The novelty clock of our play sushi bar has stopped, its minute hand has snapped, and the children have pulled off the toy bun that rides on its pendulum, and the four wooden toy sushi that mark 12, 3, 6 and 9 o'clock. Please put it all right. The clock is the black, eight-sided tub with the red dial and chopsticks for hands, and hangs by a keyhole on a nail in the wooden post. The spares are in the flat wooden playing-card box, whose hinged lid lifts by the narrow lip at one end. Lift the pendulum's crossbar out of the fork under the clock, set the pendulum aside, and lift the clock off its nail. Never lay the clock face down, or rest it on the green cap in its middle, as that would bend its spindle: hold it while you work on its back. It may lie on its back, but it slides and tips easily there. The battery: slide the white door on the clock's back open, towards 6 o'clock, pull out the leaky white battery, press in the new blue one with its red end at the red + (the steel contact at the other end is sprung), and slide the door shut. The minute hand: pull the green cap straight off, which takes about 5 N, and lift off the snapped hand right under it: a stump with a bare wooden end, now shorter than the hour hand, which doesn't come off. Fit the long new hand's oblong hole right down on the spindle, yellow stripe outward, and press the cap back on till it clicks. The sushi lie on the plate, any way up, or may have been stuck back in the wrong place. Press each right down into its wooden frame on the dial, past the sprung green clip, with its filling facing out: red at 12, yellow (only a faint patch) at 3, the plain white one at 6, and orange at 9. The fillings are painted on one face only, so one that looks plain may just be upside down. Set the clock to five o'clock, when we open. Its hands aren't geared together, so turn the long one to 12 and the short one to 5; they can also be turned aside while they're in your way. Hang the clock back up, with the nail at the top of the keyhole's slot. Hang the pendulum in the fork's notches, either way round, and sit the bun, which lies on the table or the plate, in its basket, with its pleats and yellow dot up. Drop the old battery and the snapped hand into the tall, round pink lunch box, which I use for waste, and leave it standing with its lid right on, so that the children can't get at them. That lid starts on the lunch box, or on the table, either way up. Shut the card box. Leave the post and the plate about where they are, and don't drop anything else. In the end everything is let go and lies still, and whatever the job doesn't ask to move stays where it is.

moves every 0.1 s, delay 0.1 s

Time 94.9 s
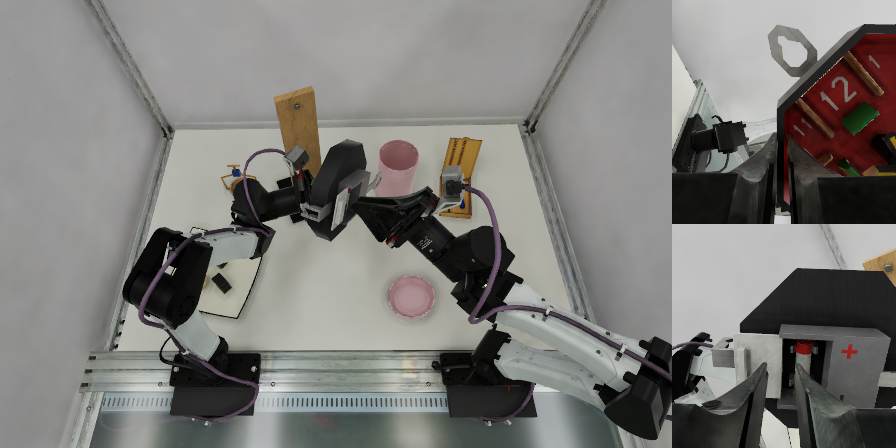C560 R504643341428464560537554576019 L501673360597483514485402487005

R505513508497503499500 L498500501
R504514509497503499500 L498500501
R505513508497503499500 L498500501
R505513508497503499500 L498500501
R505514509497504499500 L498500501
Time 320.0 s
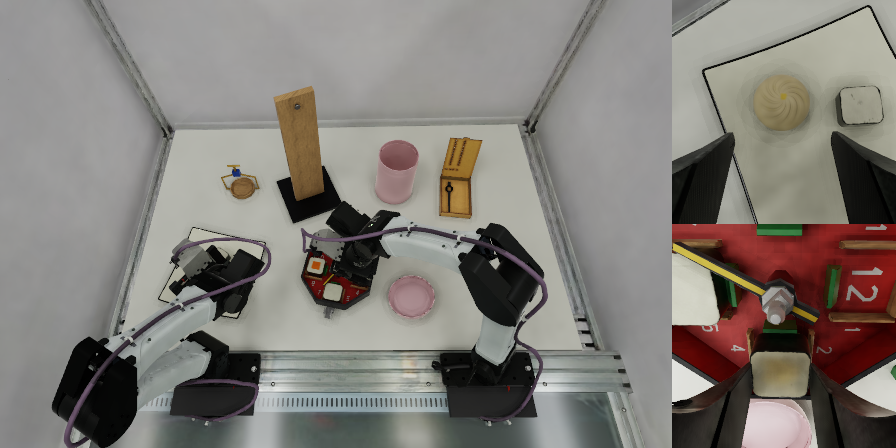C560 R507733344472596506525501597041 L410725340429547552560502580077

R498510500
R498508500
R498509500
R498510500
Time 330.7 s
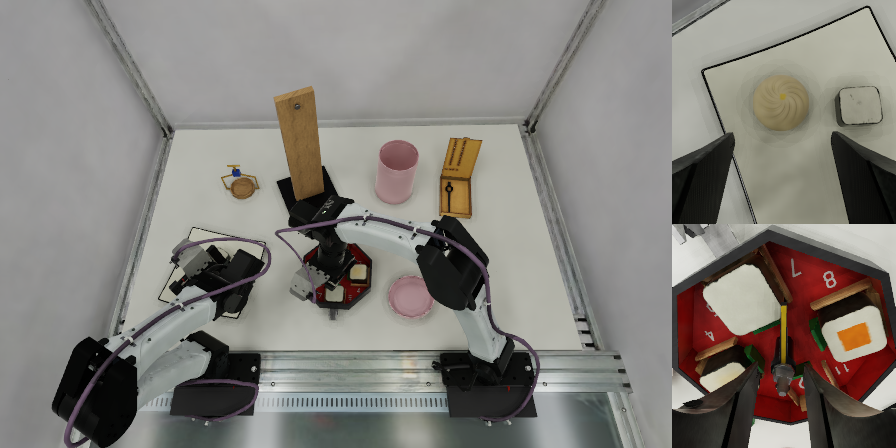C560 R492729345489598481417501555032 L410725340429547552560501580077

R501503501
R501503501
R502503501
R502503501
R502503501
R502503501
R502503501
R502503501
R501501502
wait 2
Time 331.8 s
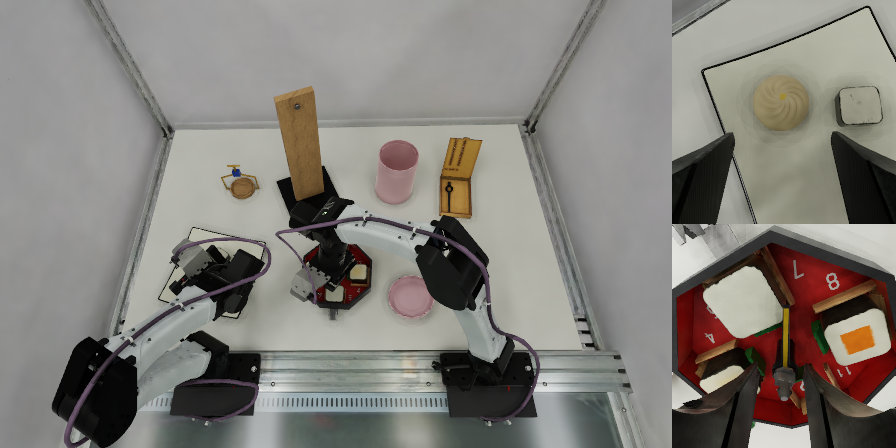C560 R492730344489598481416501555032 L410725340429547552560501580077

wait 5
R500500501500500500468
R500500501500500500468
R500500500500500500479
R501500500500500500481
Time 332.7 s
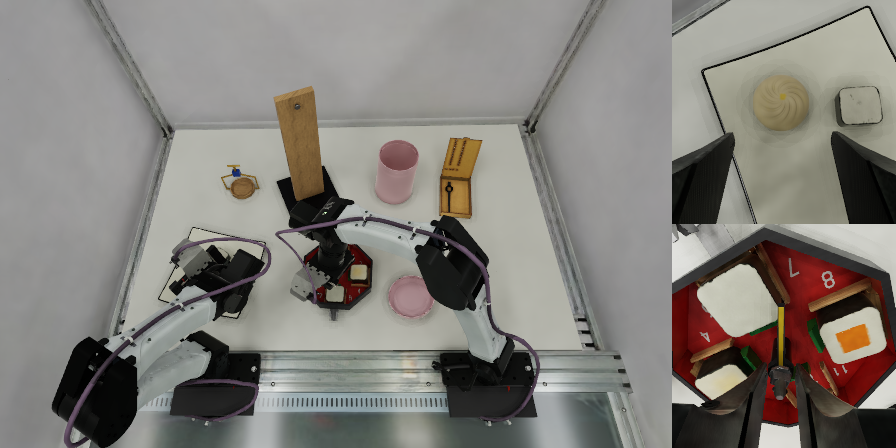C560 R492730345489598482416501555020 L410725340429547552560501580077

R501500500500500500481
R501500500500500500481
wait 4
R501500500499505500490
R500500500499511500490
R500500500499515500490
R500500501499519500490
R500500501500521500490
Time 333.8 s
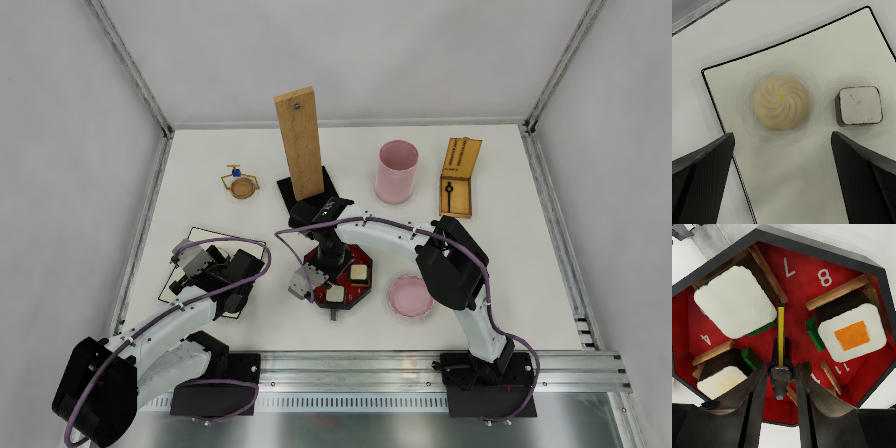C560 R492730345488598483421501561020 L410725340429547552560501580077

R500500501500522501490
R500500501500522501490
R500500501500522501490
R499500501500522501490
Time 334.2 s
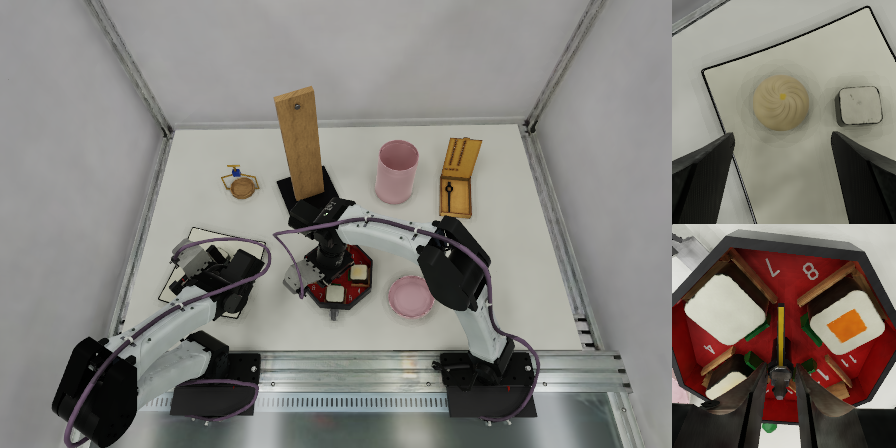C560 R492730345485598485431500573020 L410725340429547552560501580077

R499500501500522501490
R500500501500517500490
R500500501500512500490
R500500501500508500490
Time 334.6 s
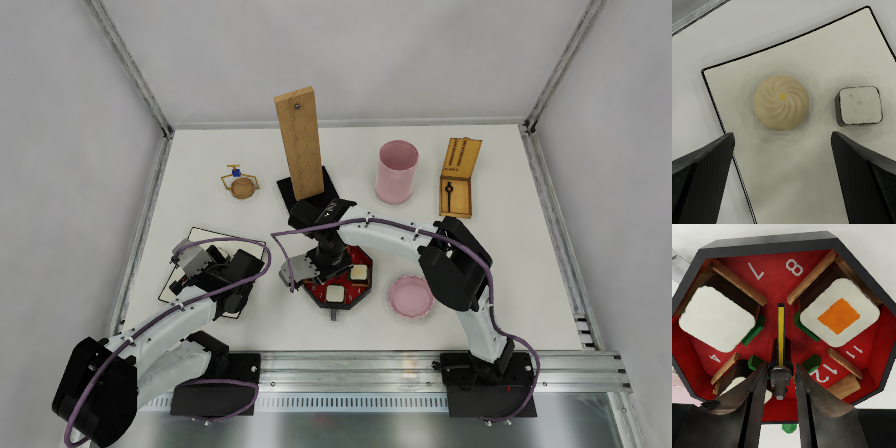C560 R492730345482598488445501583020 L410725340429547552560501580077

R500500500500505500490
R500500500500504500490
R500500500500503500490
hold
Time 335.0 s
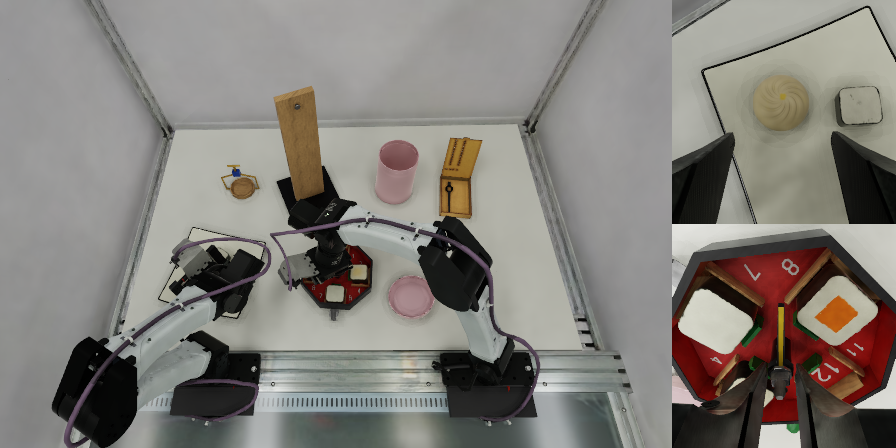C560 R492730345482598488447501585020 L410725340429547552560501580077

hold
hold
hold
L494507504
L489513507
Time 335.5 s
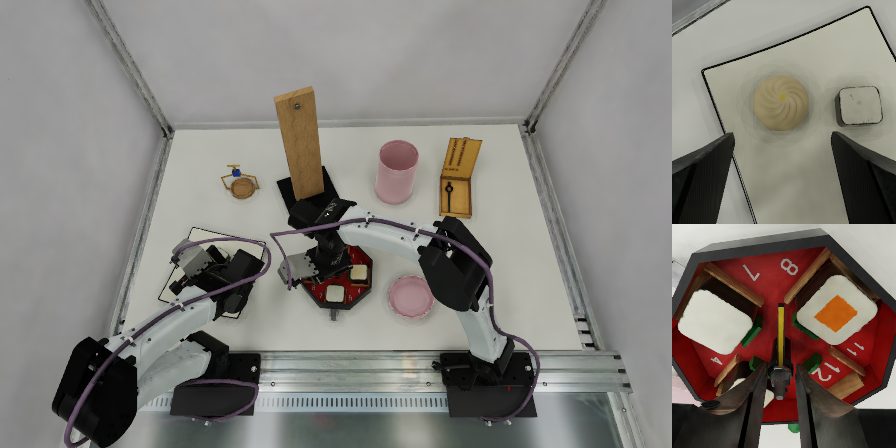C560 R492730345482598488448501585020 L410725341429547552560501580077

L488514507
L491512511
L496509515501503497500
L496510514501503497500
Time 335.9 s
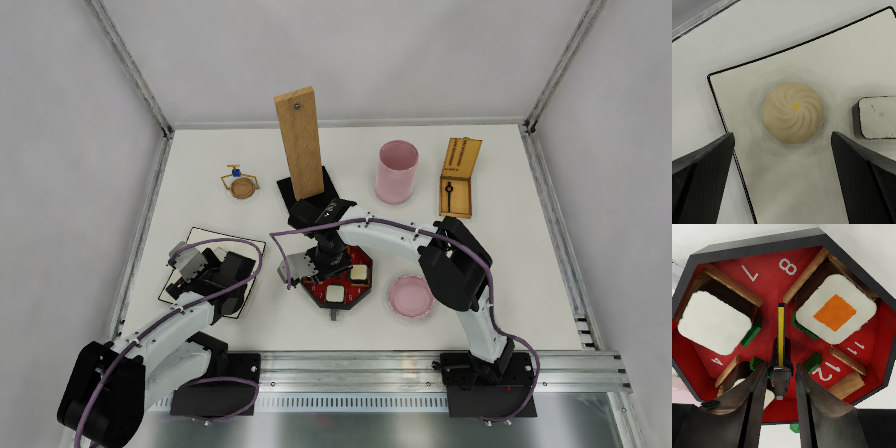C560 R492730345482598489449501586020 L405729341427546550558503581077

L497509512501503497500
L499509511500503498500
L500508511500503497500
L499508510500503497500
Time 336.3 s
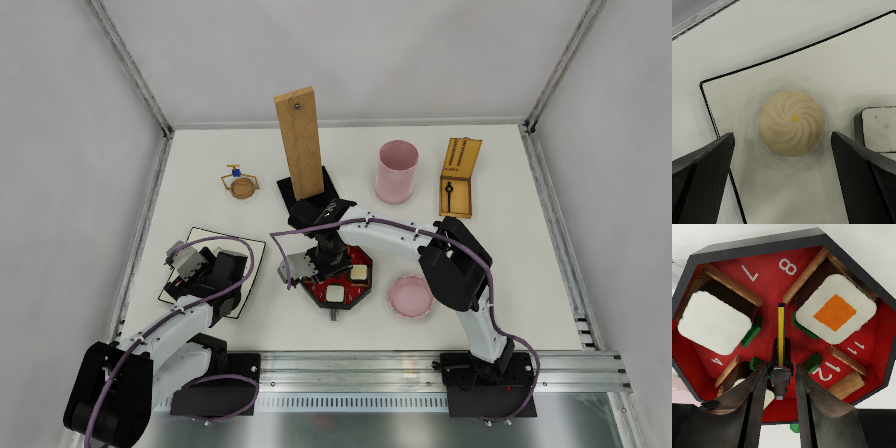C560 R492730345482598489449501586020 L404731343427546550558503581077

L498509509501502497500
L498508509501502498500
L500506508501503498500
L502504507501503498500
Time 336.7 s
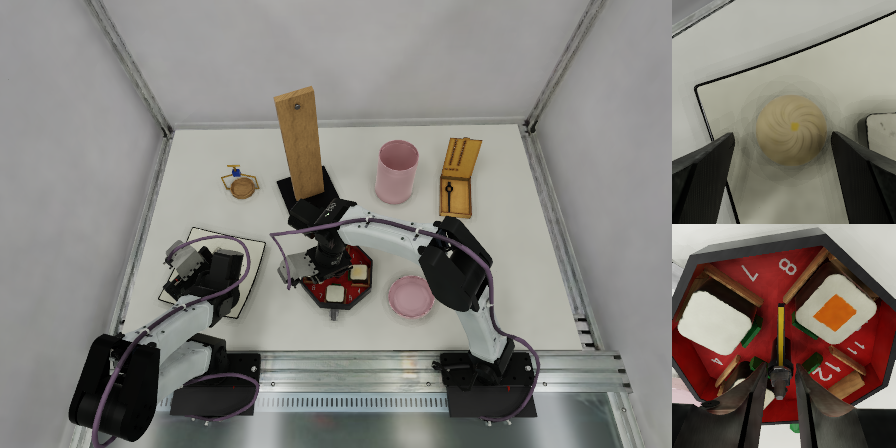C560 R492730345482598489449501586020 L402733344427547550558504581077

L503502506501502497500
L503501505501502497500
L502502505501502497500
L502502504501502497500
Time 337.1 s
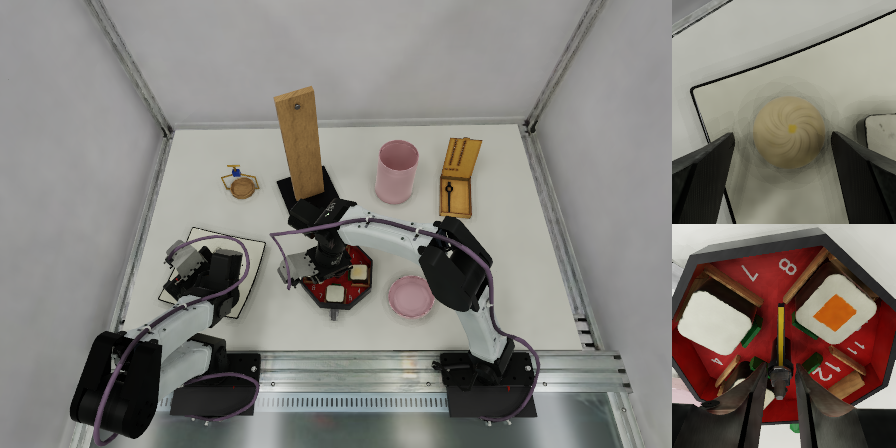C560 R492730345482598489449501586020 L402734344427546551559503581077

L502501504
L502502503
L502501504
L502501504
L502501504
L502501504
L502501504
L502501504
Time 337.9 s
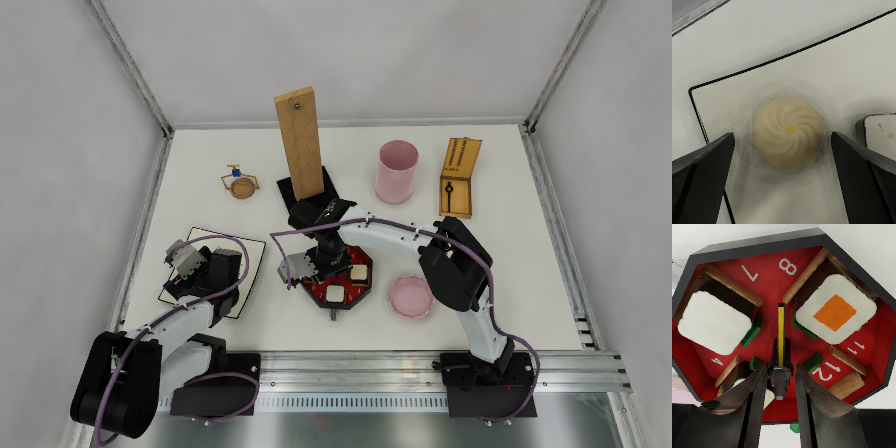C560 R492730345482598489449501586020 L402734345428547551559503581077

L502501503
L502501502
hold
hold
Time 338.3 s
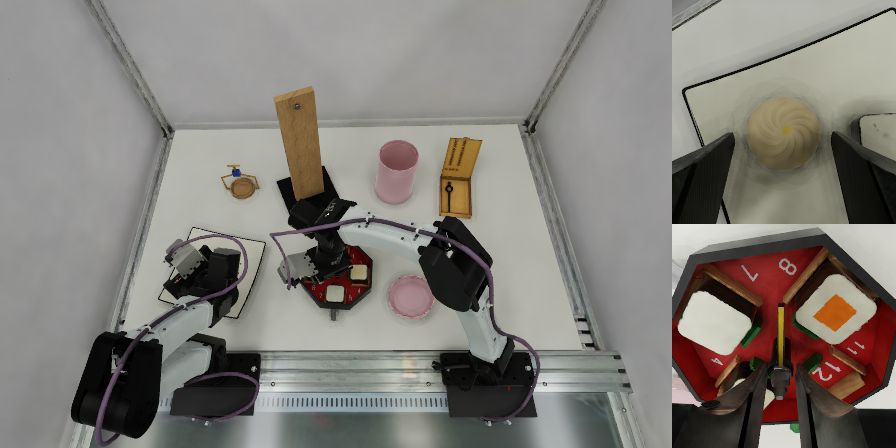C560 R492730345482598489449501586020 L403734345429548552560501580077

L500500500500500500494
L500500500500500500494
L500500500500500500489
L500500500500500500489
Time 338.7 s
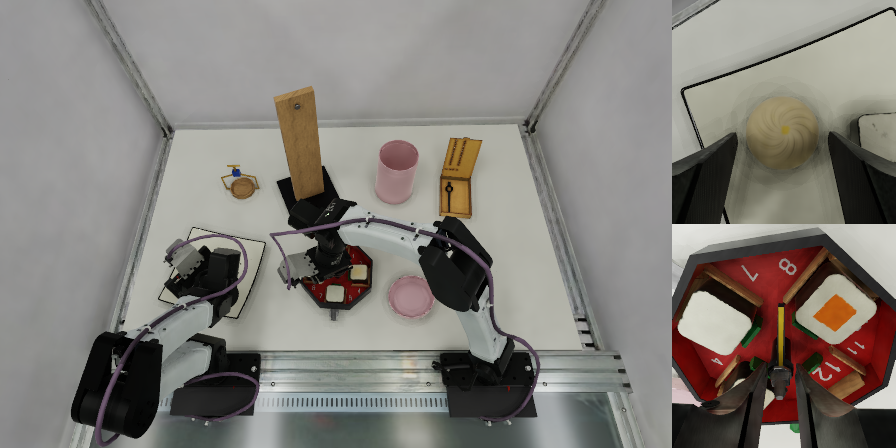C560 R492730345482598489449501586020 L403734345429548552560501580072

L500500500500500500489
L500500500500500500489
L500500500500500500489
L500500500500500500489
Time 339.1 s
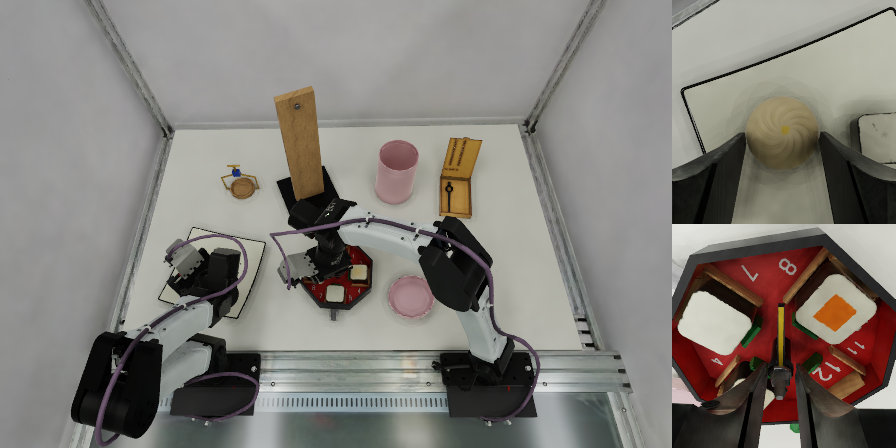C560 R492730345482598489449501586020 L403734345429548552560501580054

L500500499499500500489
L500500499499500500489
L500500499500500500489
L500500499500500500489
